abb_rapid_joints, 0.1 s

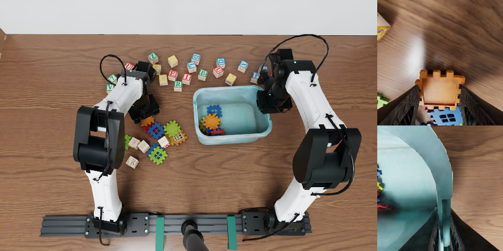R joints 1 112 91 -70 -1 -3, 364 -244 103, -2 1 -100, 6 -100 -1, 13. L joints -12 123 87 -58 0 -40, 373 179 17, -7 1 -100, 48 -87 -4, 50. Camera 20 37 893, 35 -2 -94, -1 -100 2
T_ROB_R: MoveAbsJ [1.3,112.0,91.1,-70.4,-1.2,-3.2], vmax, fine, tool0;
T_ROB_R: g_MoveTo 12.9;
T_ROB_L: MoveAbsJ [-11.9,122.6,87.1,-58.4,0.5,-39.6], vmax, fine, tool0;
T_ROB_L: g_MoveTo 49.6;

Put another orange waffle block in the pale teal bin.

T_ROB_R: g_MoveTo 5.7;
T_ROB_L: MoveAbsJ [-13.4,114.3,91.2,-63.4,2.0,-37.2], vmax, fine, tool0;
T_ROB_L: g_MoveTo 37.8;
